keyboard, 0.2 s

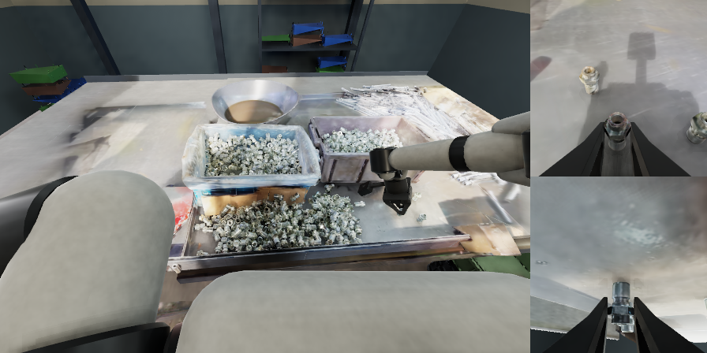R 437 537 374, 45 85 -27, 50 1 86, 21. L -557 539 332, 0 36 93, 100 0 0, 20. Base. Camera 565, 0 72 70, 100 0 0

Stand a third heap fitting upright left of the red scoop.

R> x21 L> a2 f5 x20
